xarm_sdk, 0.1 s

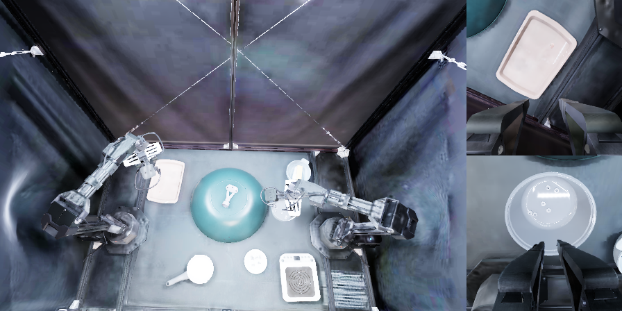R 106 -257 115, -1 -2 -100, 100 1 -1, 13. L 244 350 207, 2 0 -100, -48 88 -1, 35. Camera -213 4 1236, 44 -1 -90, 2 -100 2
right.set_servo_cartesian([105.6, -257.1, 115.3, -179.5, 1.0, 90.6])
right.set_gripper_position(173)
left.set_servo_cartesian([243.9, 349.7, 207.1, -179.4, 1.0, -151.5])
left.set_gripper_position(479)

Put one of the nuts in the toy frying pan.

right.set_servo_cartesian([110.4, -259.3, 91.7, -179.5, 0.8, 90.0])
right.set_gripper_position(160)
left.set_servo_cartesian([244.0, 349.9, 207.2, -179.4, 1.0, -151.4])
left.set_gripper_position(486)
